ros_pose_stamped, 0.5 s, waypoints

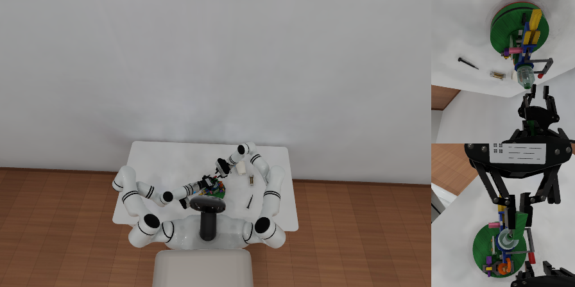R 389 -46 172, -7 41 -91, 83 53 18, 24. L 318 -25 255, 49 -71 -50, 84 55 4, 9. Camera -149 -22 1473, 50 0 -86, 1 -100 1
right_pose: {position: {x: 0.3893, y: -0.0465, z: 0.1725}, orientation: {x: -0.451, y: -0.866, z: -0.171, w: 0.129}}
right_gripper: {position: 0.0237}
left_pose: {position: {x: 0.3185, y: -0.0255, z: 0.2549}, orientation: {x: 0.420, y: 0.757, z: -0.224, w: 0.447}}
left_gripper: {position: 0.0086}

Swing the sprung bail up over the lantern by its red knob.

right_pose: {position: {x: 0.3887, y: -0.0441, z: 0.1673}, orientation: {x: -0.451, y: -0.866, z: -0.171, w: 0.130}}
right_gripper: {position: 0.0247}
left_pose: {position: {x: 0.3175, y: -0.0251, z: 0.2495}, orientation: {x: 0.425, y: 0.750, z: -0.220, w: 0.455}}
left_gripper: {position: 0.0000}
